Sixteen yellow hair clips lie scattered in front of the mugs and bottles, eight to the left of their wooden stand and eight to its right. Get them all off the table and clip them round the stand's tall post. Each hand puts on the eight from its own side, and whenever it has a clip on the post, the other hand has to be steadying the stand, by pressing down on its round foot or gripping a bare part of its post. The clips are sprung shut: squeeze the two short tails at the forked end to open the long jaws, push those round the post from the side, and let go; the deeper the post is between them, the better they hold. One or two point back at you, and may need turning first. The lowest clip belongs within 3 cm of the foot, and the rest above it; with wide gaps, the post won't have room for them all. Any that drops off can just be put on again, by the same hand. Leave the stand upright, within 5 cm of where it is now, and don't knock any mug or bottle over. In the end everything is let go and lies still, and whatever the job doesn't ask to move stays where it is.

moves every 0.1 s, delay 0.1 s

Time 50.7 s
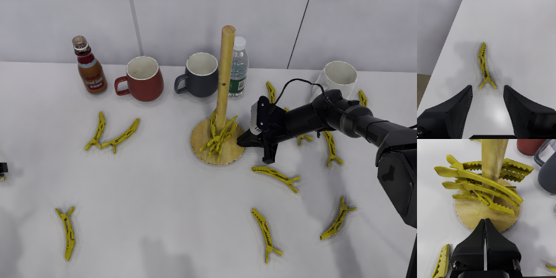C558 R523673354429570505506498600000 L383662328489587547597500523052

R505516495497500497500 L502502499
R505516495497500497500
R505516495498500497500
R505516495498500497500
R505516495497500497500
R505516496498500497500
R505516496498500497500
R505516495497500497500 L499512503500499500500
R505516496498500497500 L498523505
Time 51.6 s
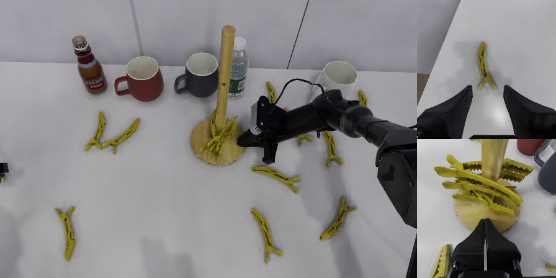C558 R523673354429570505506498600000 L383663328490588547597499523052

R506516496497501497500 L496524506
R505516495497500497500 L497520505
R505516495497500497500 L499511503
R505516495498500497500 L500505501
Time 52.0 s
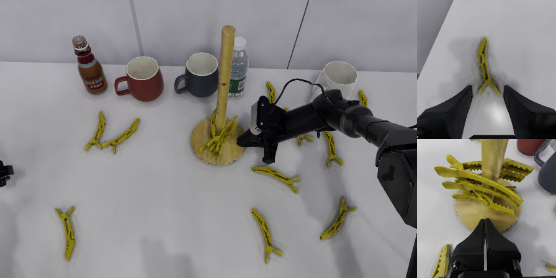C558 R523673354429570505506498600000 L382669329490588547597498525052

R505516495498500497500 L501502500
R505516495498500497500 L501502499
R505516496498500497500 L501502499
R506516496498500497500 L501502499
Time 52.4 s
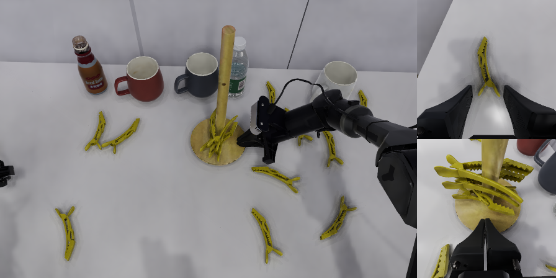C558 R523673354429570505506498600000 L382670330490588547597498524052

R506516495497500497500
R505516495497500497500
R505516495498500497500 L500500500500500500460
R505516495498500497500 L500500500500500500460
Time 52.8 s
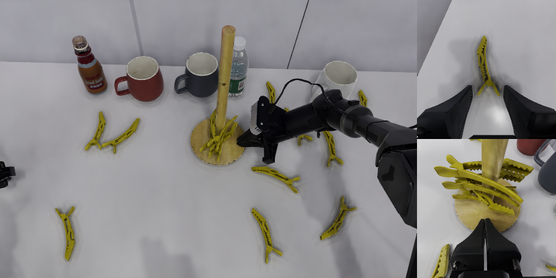C558 R523673354429570505506498600000 L382671329489588547597499524052

R505516495497500497500 L501492500501500500461
R505516495497500497500 L502483500501500500477
R505516495498500497500 L517472500501503500477
R505516495498500497500 L531464500500505500477
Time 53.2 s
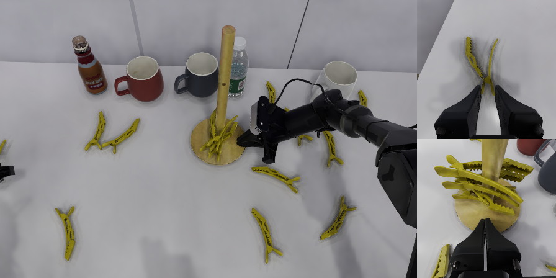C558 R523673354429570505506498600000 L382670329489587547597499525023

R505516495498500497500 L552464500500508500490
R505516495498500497500 L566467499499510500490
R505516495497500497500 L575472497499511500490
R505516496498500497500 L579477495499511500490
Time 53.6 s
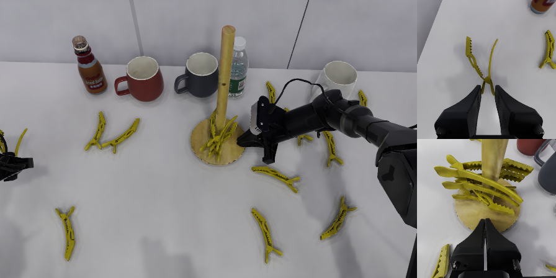C558 R523673354429570505506498600000 L397659330493587549599499516023

R505516495497500497500 L579481495499511500490
R505516495497500497500 L578483495499511500490
R505516495498500497500 L577484496500511501490
R505516496498500497500 L577483499501511501490
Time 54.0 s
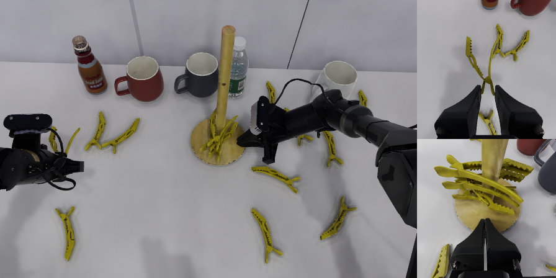C558 R523673354429570505506498600000 L428653328503588547600498498023

R505516495497500497500 L578483502502511500490
R506516496497500497500 L578486502502511500490
R505516495497500497500 L578490502501511501490
R505516495498500497500 L579491502501511501490
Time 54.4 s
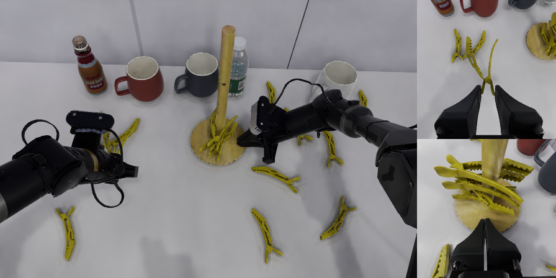C558 R523673354429570505506498600000 L456649327510588546599498483023

R505516495498500497500 L579492502502510501490
R505516495498500497500 L579492502502510501490
R505516495497500497500 L570493503502508501490
R505516495497500497500 L561493503502507500490
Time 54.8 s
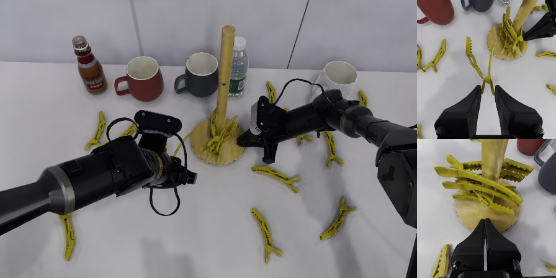C558 R523673354429570505506498600000 L480649326516588545596498471023

R505516495497500497500 L542494503502504500490
R505516495498500497500 L529494503
R505516495498500497500 L513494504
R505516495497500497500 L505494505
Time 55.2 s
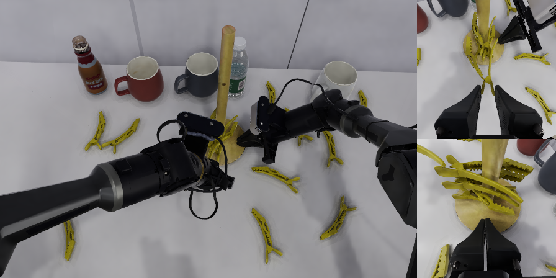C558 R523673354429570505506498600000 L498649325519588543593498464023

R505516495497500497500 L500494505
R505516496498501497500 L499493505
R505516495498500497500 L499493505
R506516495497500497500 L499493505
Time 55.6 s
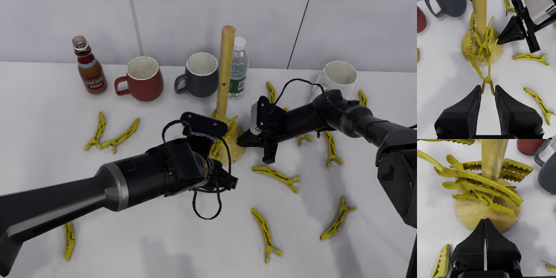C558 R523673354429570505506498600000 L499649325519588543593498464023

R506516496498500497500 L499495504
R505516496498500497500 L499497503
R505516495497500497500 L499498501
R505516495497500497500
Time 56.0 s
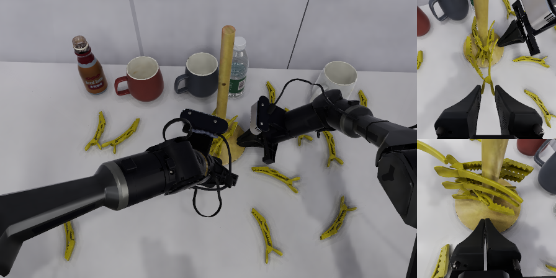C558 R523673354429570505506498600000 L498648326518587545594499465023

R505516495498500497500
R505516495498500497500
R505516495497500497500
R505516495497500497500 L500500507
R505516495497500497500 L501501514
R505516495498500497500 L503502524
R505516495498500497500 L506505530
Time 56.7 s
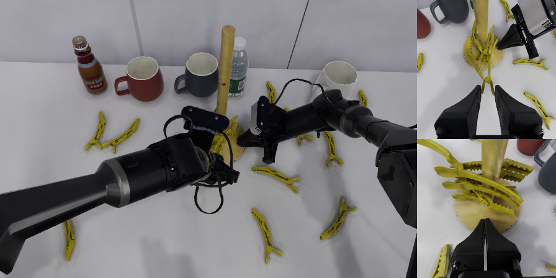C558 R523673354429570505506498600000 L499647329519587546594499465023

R505516495497500497500 L509505531
R506516496497500497500 L510506530
R505516495497500497500 L508505525
R505516495498500497500 L507505520
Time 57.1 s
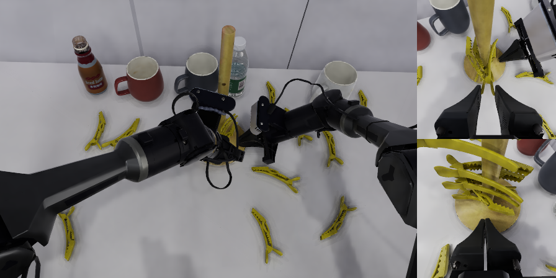C558 R523673354429570505506498600000 L502648339518587547594499465023

R505516495498500497500 L504505513
R505516495497500497500 L502505509
R505516495497500497500 L501504505
R505516495498500497500 L500503502
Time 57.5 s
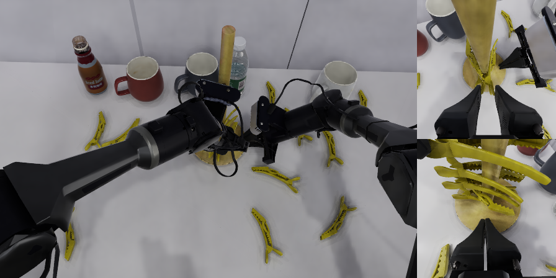C558 R523673354429570505506498600000 L504648344518587546594499465023

R505516495498500497500 L499503501
R505516495497500497500 L499504501
R505516495497500497500 L499503501
R505516496498500497500 L499503501
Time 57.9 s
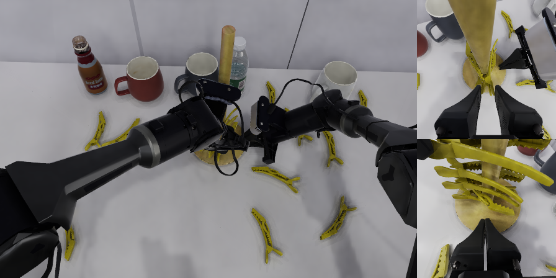C558 R523673354429570505506498600000 L505648344518587546594499465023

R505516495498500497500 L499503500499500500516
R505516495497500497500 L500502500500500500516
R505516495497500497500 L497502493500500500513
R506516496497500497500 L493501487
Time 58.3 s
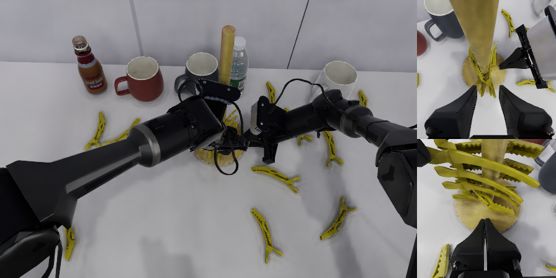C558 R523673354429570505506498600000 L504649344518587545594499465037

R505516496498500497500 L478503474497497500500
R505516495498500497500 L466503466496493499500
R505516495498500497500 L451506462493488498500
R505516495498500497500 L442509463490483498500
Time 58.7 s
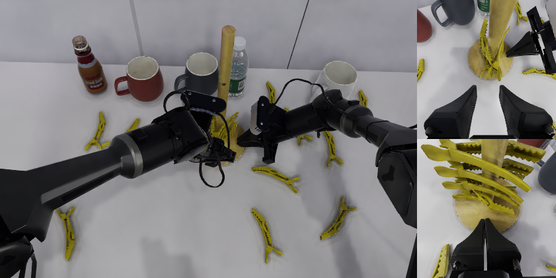C558 R523673354429570505506498600000 L496651336515590542595499469037

R505516495497500497500 L435512467488479498500
R505516495498500497500 L432513468487477497500
R505516496498500497500 L430515468485476498500
R505516495497500497500 L429516467484475498500
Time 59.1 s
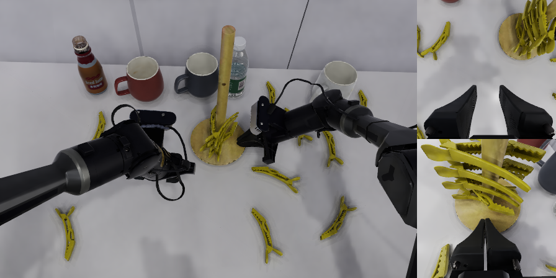C558 R523673354429570505506498600000 L474654326508594533599495491037

R505516495497500497500 L429516466484475499500
R505516495497500497500 L429516466484476499500
R505516496498500497500 L430516466485479499500
R505516496498500497500 L431515466485480499500
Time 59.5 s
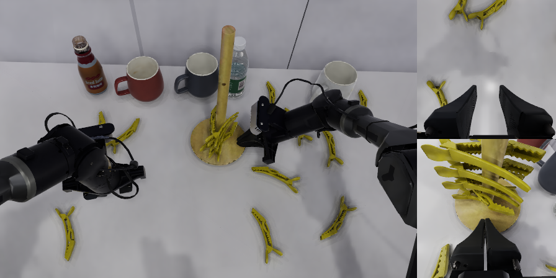C558 R523673354429570505506498600000 L450658317502598518598494521037

R505516495498500497500 L441514469488484499500
R505516496498500497500 L450512472490487500500
R506516496497500497500 L465509478493492500500
R506516496498500497500 L476506483495495500500
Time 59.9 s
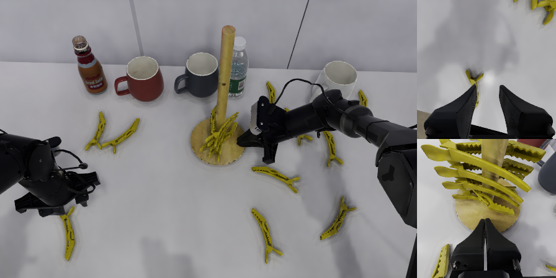C558 R523673354429570505506498600000 L432662310500600507592497539037

R505516495498500497500 L488503488497498500500
R505516495497500497500 L495502492
R505516495497500497500 L499501493
R505516495497500497500 L500502493
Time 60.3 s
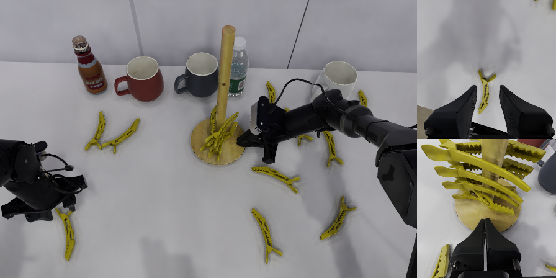C558 R523673354429570505506498600000 L426663308500600504590498543037

R505516495498500497500 L500502493
R505516495498500497500 L500502493
R505516495497500497500 L500501495
R505516495497500497500 L500500497
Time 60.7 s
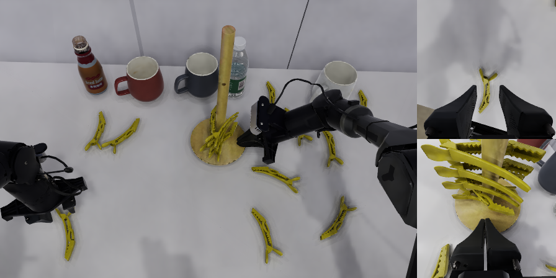C558 R523673354429570505506498600000 L426663307500600503590499543037

R505516495498500497500
R505516495498500497500
R505516495497500497500
R505516495497500497500
R505516495498500497500
R505516495498500497500 L501512497
R505516495498500497500 L503523493
